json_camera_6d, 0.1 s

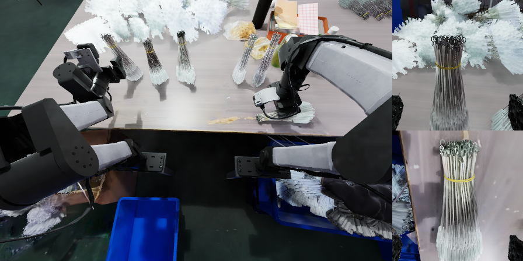R 324 -94 517, 30 35 88, -7 -92 39, 89. L -333 -268 496, -1 -91 42, 100 -4 -5, 90. Camera 560, -2 -37 -93
{"right": {"position": [0.324, -0.094, 0.517], "rotation": [-0.950, 0.184, 0.253, -0.074, -0.918, 0.391], "gripper": 0.089}, "left": {"position": [-0.333, -0.268, 0.496], "rotation": [-0.067, -0.417, -0.906, 0.998, -0.042, -0.055], "gripper": 0.090}}

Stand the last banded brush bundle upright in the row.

{"right": {"position": [0.324, -0.094, 0.523], "rotation": [-0.956, 0.187, 0.227, -0.092, -0.923, 0.374], "gripper": 0.090}, "left": {"position": [-0.334, -0.273, 0.488], "rotation": [-0.042, -0.385, -0.922, 0.998, -0.050, -0.024], "gripper": 0.090}}
